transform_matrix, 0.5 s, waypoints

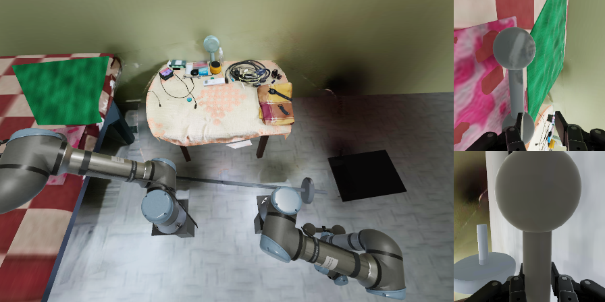R -40 -659 38, 91 -11 -41, -40 5 -91, 33. L 321 975 675, 85 -26 -45, 46 -2 89, 45. Camera -199 -15 1469, 48 -2 -88, -5 -100 -1
right matrix: -0.120 -0.402 0.908 -0.040 -0.993 0.049 -0.109 -0.659 0.000 -0.914 -0.405 0.038; gripper: 0.033
left matrix: 0.235 0.464 0.854 0.321 0.966 -0.017 -0.257 0.975 -0.104 0.886 -0.452 0.675; gripper: 0.045

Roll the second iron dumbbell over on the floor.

right matrix: -0.134 -0.384 0.913 -0.038 -0.991 0.027 -0.134 -0.675 0.026 -0.923 -0.384 0.091; gripper: 0.000
left matrix: 0.235 0.464 0.854 0.320 0.967 -0.019 -0.256 0.975 -0.102 0.885 -0.454 0.675; gripper: 0.044
